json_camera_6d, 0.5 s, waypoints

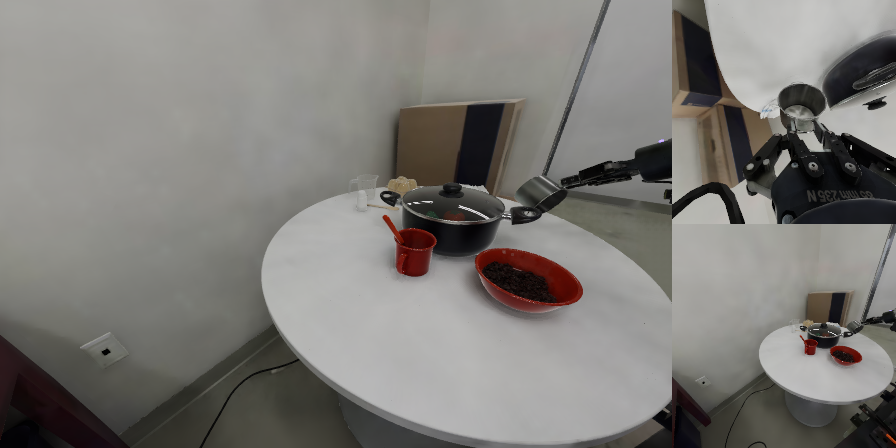R 590 -104 586, -45 17 88, -89 -5 -45, 36. Camera 370, -7 -88 -47
{"arm": {"position": [0.590, -0.104, 0.586], "rotation": [0.032, 0.984, -0.173, -0.891, -0.051, -0.451], "gripper": 0.036}}

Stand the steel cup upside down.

{"arm": {"position": [0.586, -0.087, 0.595], "rotation": [0.323, 0.943, 0.083, -0.820, 0.322, -0.473], "gripper": 0.000}}
